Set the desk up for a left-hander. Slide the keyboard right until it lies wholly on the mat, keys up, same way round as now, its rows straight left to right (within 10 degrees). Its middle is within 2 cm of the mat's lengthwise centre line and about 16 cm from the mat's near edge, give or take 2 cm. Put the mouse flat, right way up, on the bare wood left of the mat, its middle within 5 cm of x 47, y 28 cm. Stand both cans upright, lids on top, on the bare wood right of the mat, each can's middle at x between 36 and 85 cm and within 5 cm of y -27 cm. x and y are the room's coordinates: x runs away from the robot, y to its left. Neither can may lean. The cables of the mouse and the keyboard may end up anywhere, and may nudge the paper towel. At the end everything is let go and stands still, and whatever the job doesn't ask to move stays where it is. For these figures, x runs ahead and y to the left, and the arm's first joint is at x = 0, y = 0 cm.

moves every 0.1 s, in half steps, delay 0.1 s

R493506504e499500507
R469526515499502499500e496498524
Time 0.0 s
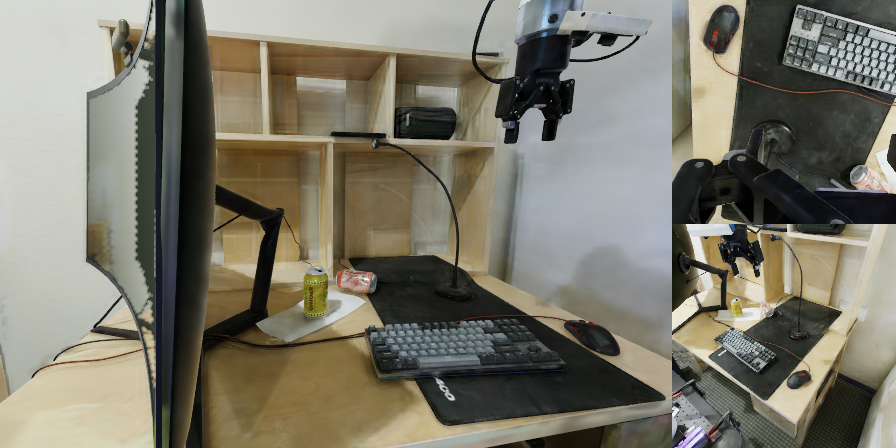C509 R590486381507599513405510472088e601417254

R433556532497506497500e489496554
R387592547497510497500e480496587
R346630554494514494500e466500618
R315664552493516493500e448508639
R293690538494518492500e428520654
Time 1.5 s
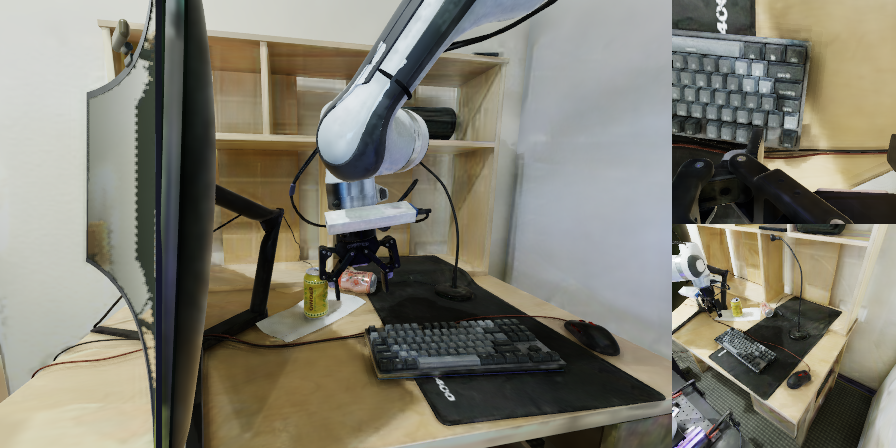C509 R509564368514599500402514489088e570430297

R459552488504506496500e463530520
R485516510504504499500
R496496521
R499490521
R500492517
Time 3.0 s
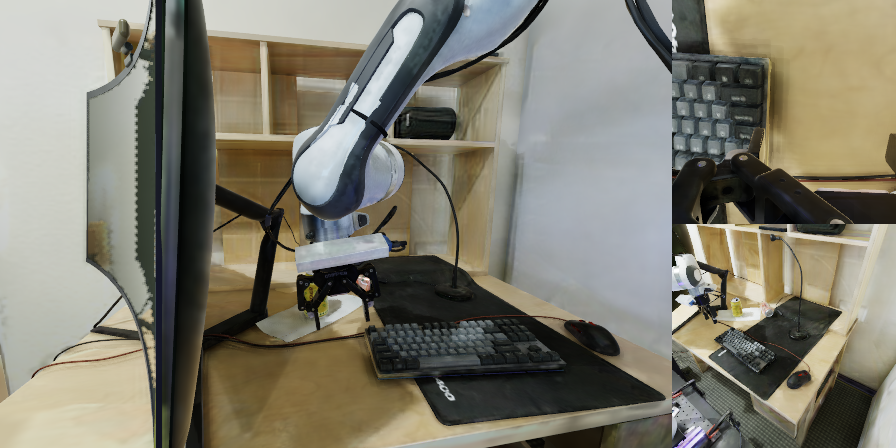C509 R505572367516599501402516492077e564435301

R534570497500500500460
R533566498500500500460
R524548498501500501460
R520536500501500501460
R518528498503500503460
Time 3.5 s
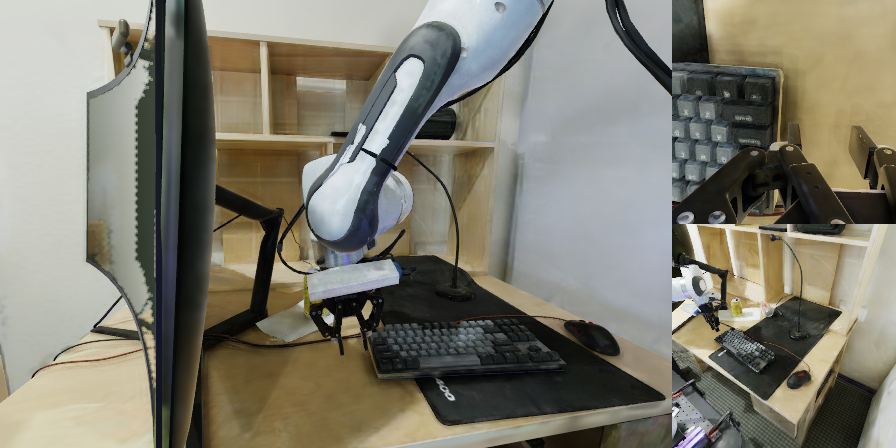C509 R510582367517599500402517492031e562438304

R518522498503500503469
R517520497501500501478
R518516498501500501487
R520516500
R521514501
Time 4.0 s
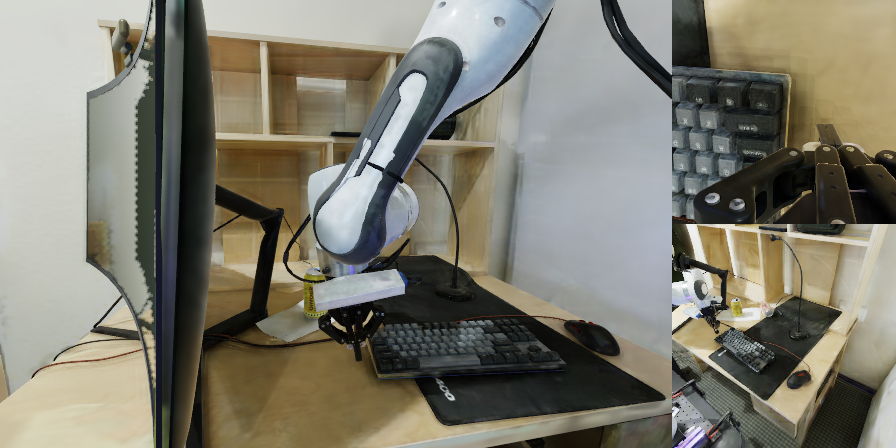C509 R512585367517599500402517492000e562439305

R521514498
R516510498
R511506497
R507504499
R507504499
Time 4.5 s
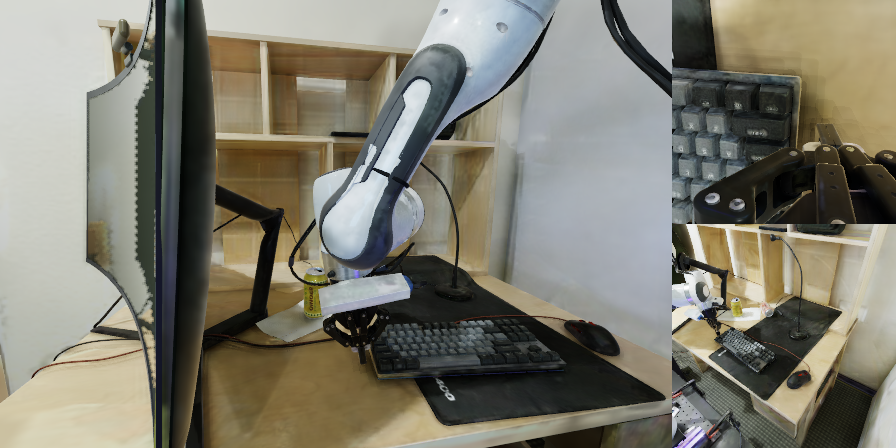C509 R514587367517599500402517492000e562440306

R507504499
R507504499
R507502499
R506500497
hold
hold
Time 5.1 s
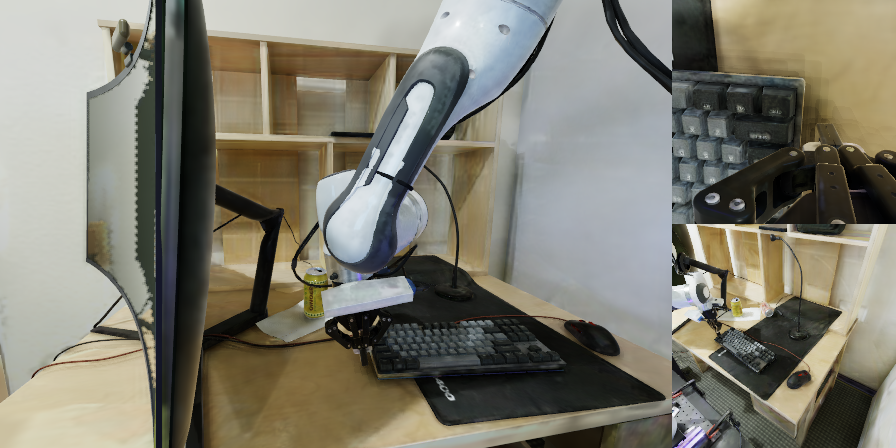C509 R515588367516599501402516492000e562439306

R500496500
R500494500
R500494500
R500494500
R500496500
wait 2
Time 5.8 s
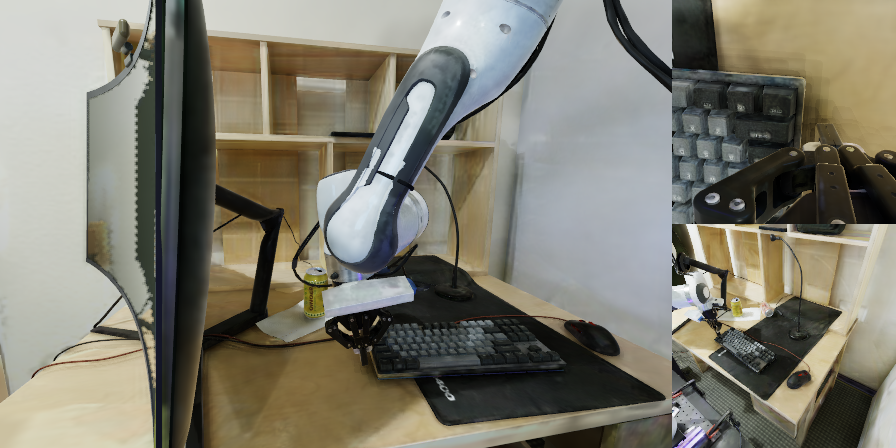C509 R515587367515599501402516492000e563439306

R508498497
R517500497
R540504500
R558506501500498500500
R583506503
R613506504497498497500
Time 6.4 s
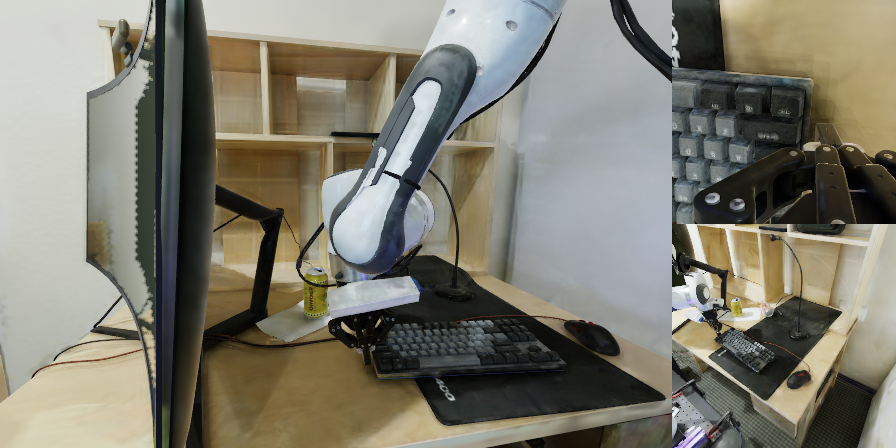C509 R516587367513599503401514490000e564438305

R619508504496498496500
R634510505496498493500
R637514503494500492500
R639520501494500492500
R626518500493500490500
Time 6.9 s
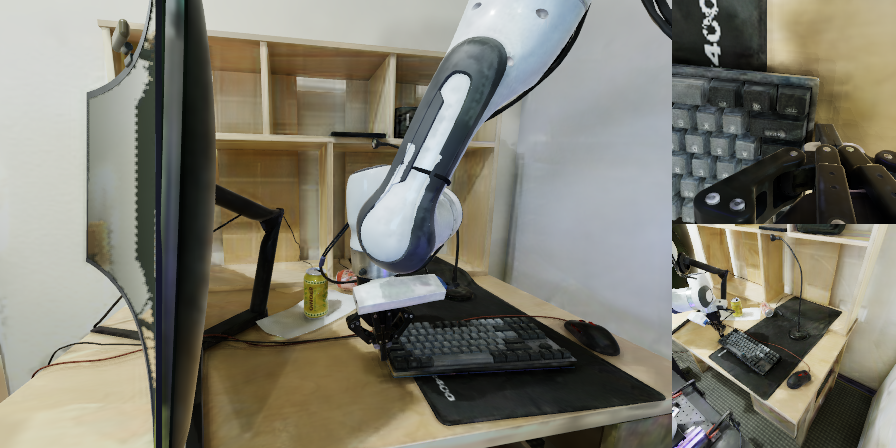C509 R526585368511599505401511488000e568435304

R623522497494500489500e531492511
R623524497493500490500
R617518497493502490500
R609516497493502490500
R613518499491502489500e530494510
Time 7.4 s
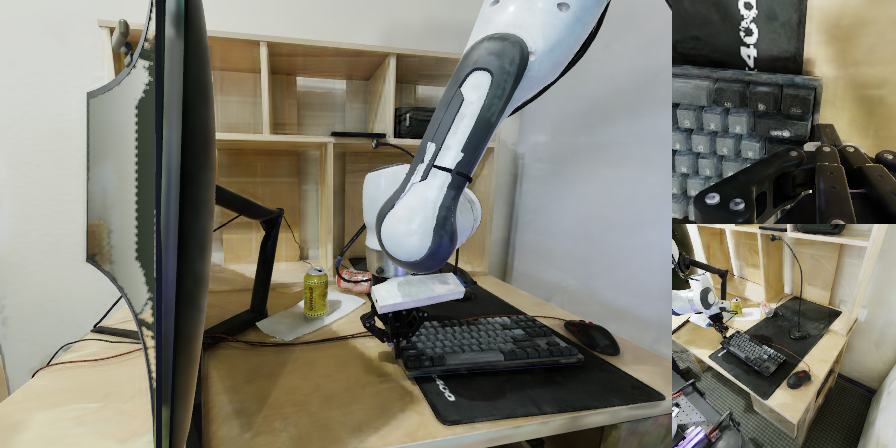C509 R531585368511599505402511486000e571433303

R616514499491502489500
R609516500493502490500
R596510499493502490500
R583512498493504490500
R579514499493504490500e519500510
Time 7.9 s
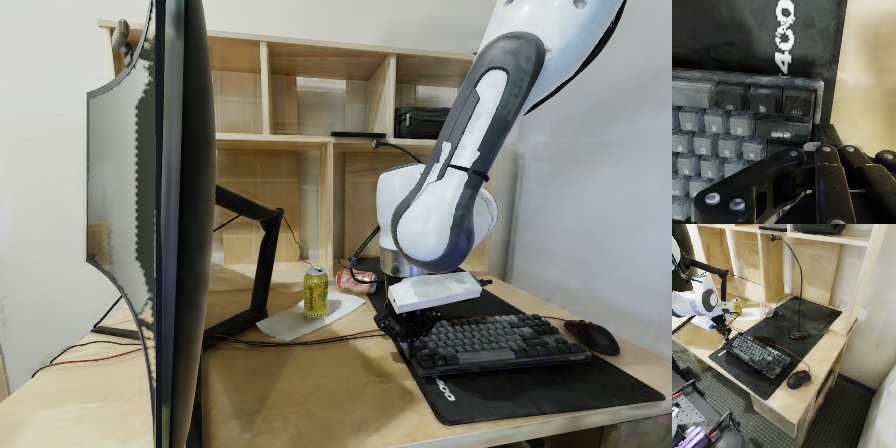C509 R537585368511599505402512485000e573432303

R578514498493504490500
R576514499493504490500
R574514499493504490500
R571516499494504492500
R571516499494504492500
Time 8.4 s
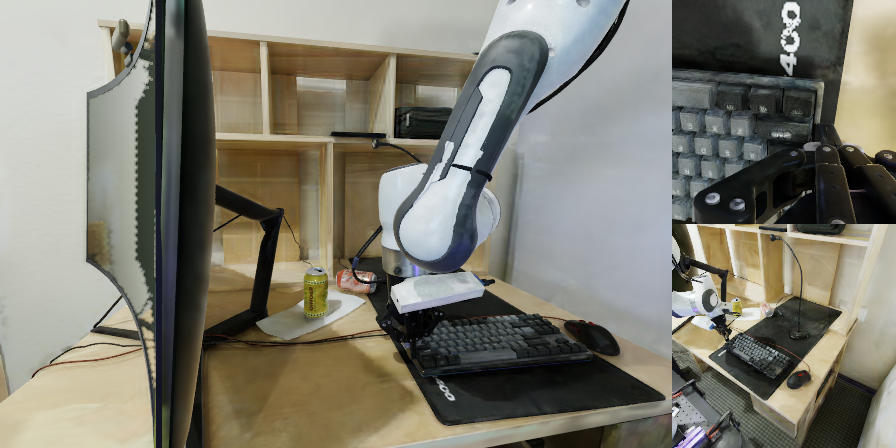C509 R538585368512599505402512485000e573432303

R569516501494506492500
R500500500500500500500
hold
hold
hold
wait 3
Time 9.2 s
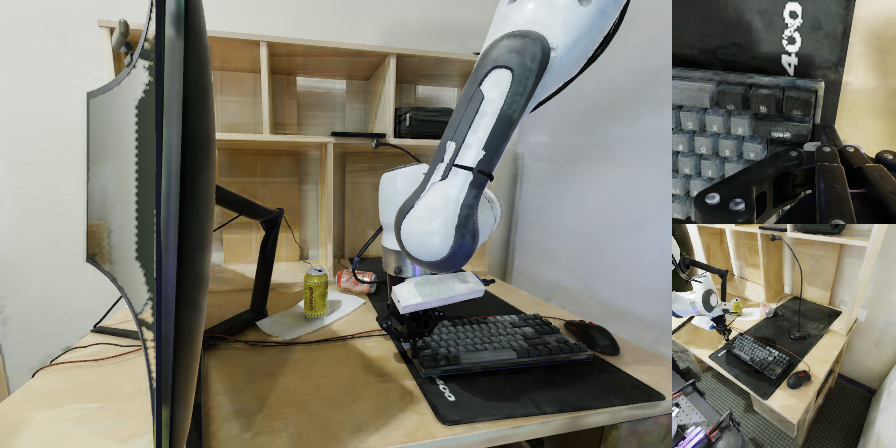C509 R538585368512599505402512484000e573432303

hold
hold
hold
hold
hold
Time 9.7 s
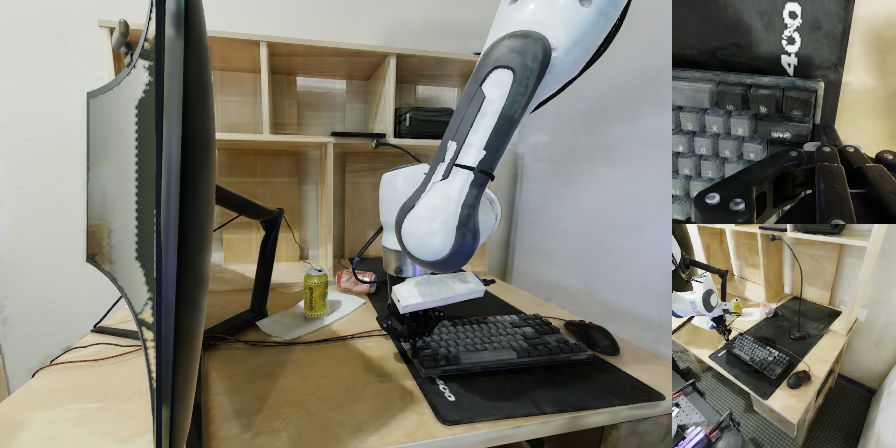C509 R538585368511599505402512485000e574432303

R483478497496504496500
R466456495493508490500
R448420511494498494514
R430392529500488500510
R427400546501478507525
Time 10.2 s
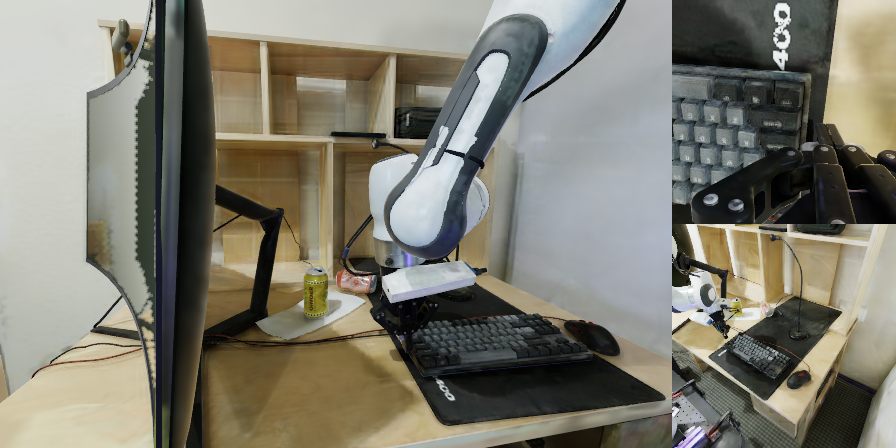C509 R533577370514599505402514484011e575430301

R431418553502470510517
R441446552499470510515
R443464556499468510524
R441470560500464511518
R441476557499466513516
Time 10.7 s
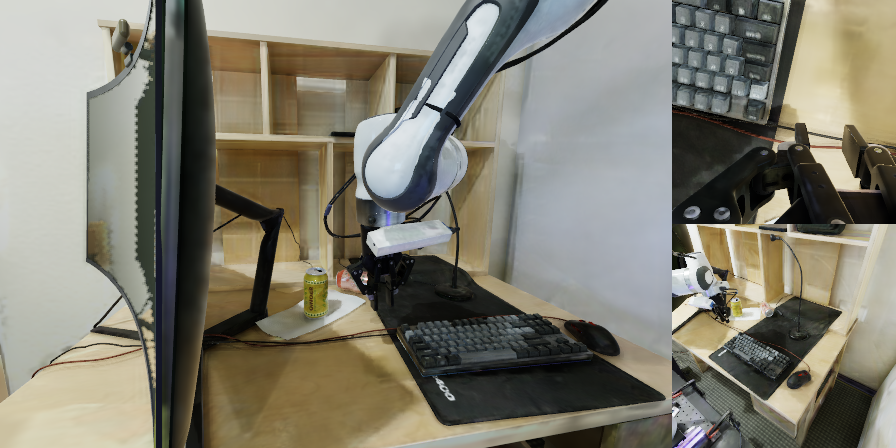C509 R523563380506599513406510467039e576428298

R433480563499466513525
R427482569500464514517
R427486566500466514516
R424488569502464516524
R420490573502464516516
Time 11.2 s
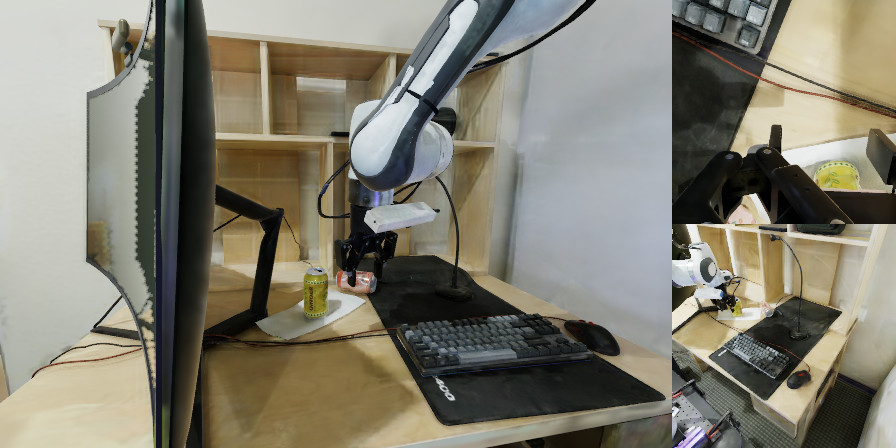C509 R514555391498599516414507449065e577429301

R419490575502464516515
R413496577502468516514
R412504576500470514508
R413510572500474514507
R420516562499476513500
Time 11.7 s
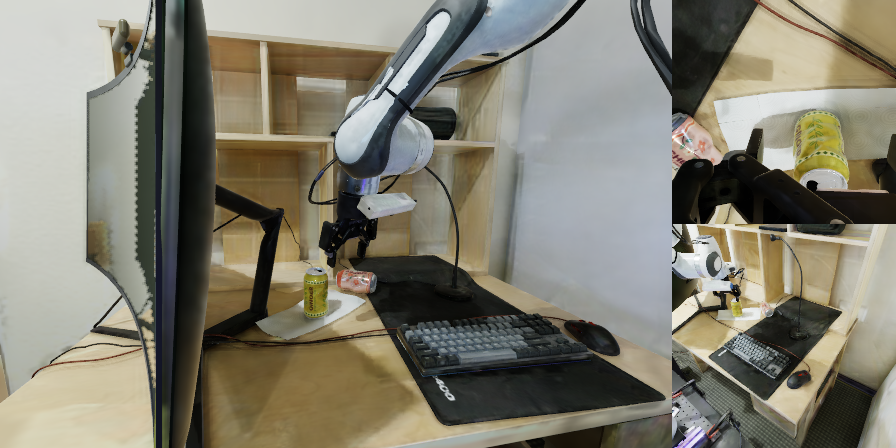C509 R504550404489597519425504434088e576434307

R438518543496484510500
R445520536494486509500
R449520529493488507500
R452520526494490506500
R454520522493490504500
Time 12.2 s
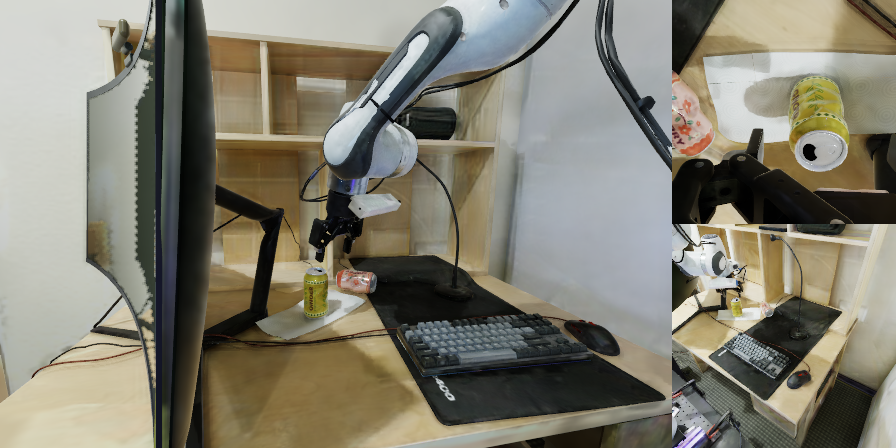C509 R497551411484597520429503429088e574439312

R458520517493490504500
R459520516493492504500
R462520516493492504500
R463520515493492504500
R465520510493492504500
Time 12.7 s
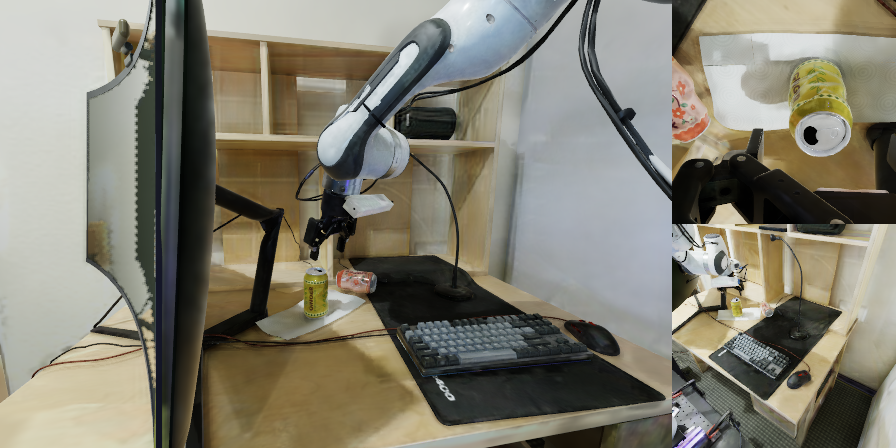C509 R494551414483596520431503428088e573441315

R469520506492492503500
R473520502492494503500
R476520499493494501500
R477520497493496501500
R479520496493496501500
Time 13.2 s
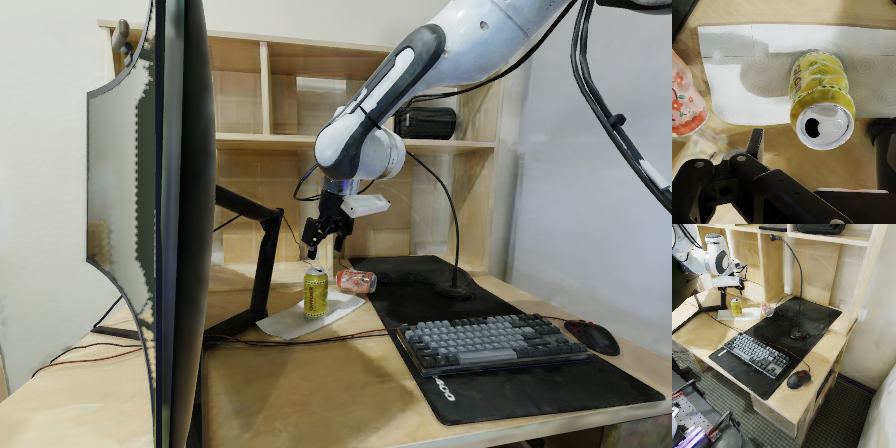C509 R493551415482596520432503427088e572443316

R479520496493496501500
R480516497494496503500
R484512499
R490506502
hold
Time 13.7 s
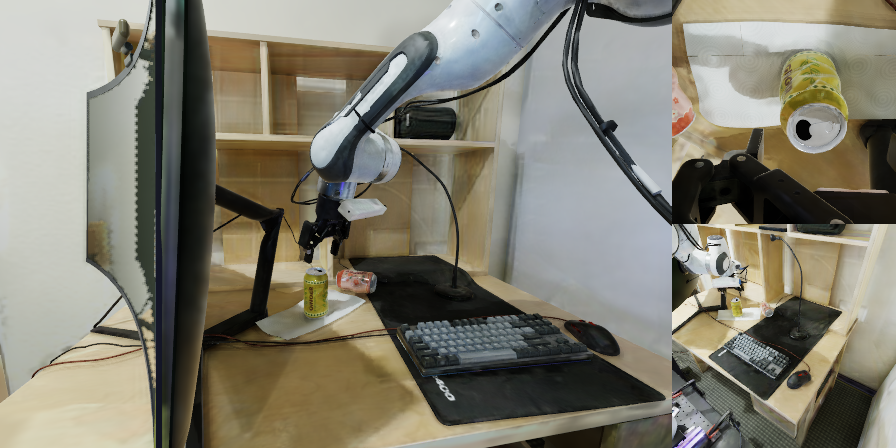C509 R490554415480597517433499425088e571445318

hold
R504496499
R504498499
R506498497
R506498497
R506498497
R506498497
R503498497
R503498497
R501498496
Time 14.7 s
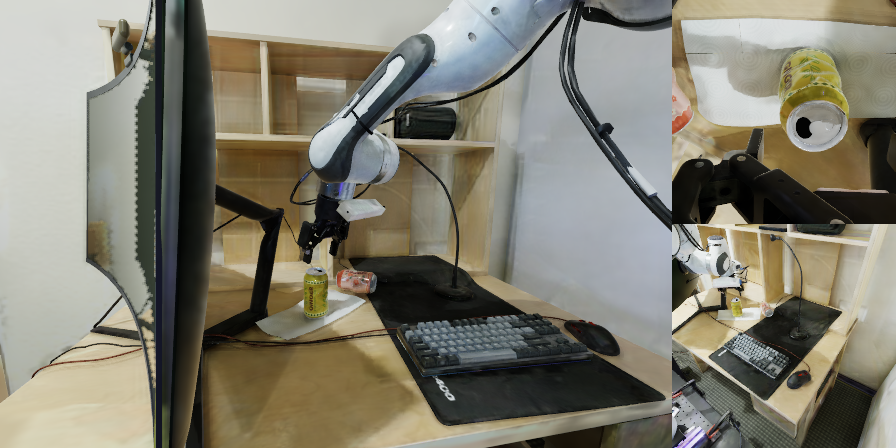C509 R490553415481597517433499425088e571446318

R503498497
R503498497
R503498497
R503498497
R503498497
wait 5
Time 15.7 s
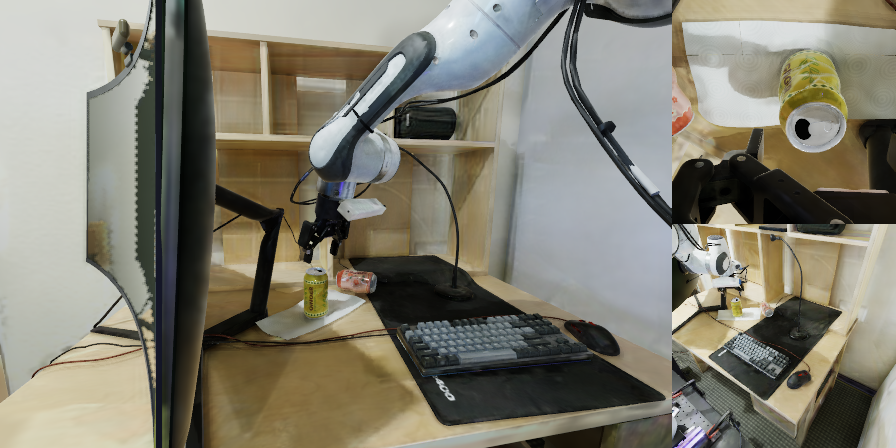C509 R490553415481597516433500425088e571446318

hold
R494530509
R490558516
R489560517
R482570521
R475574529
R471570533
R469566534
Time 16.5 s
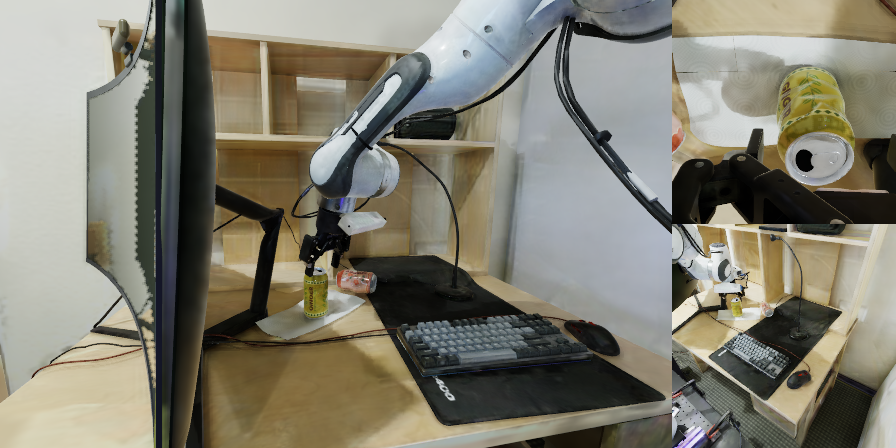C509 R491564414482597515433499426088e569449320

R472548534506498503500
R478532531506498503500
R481518529507498501500
R483510528506498500500
R483510526506498500460
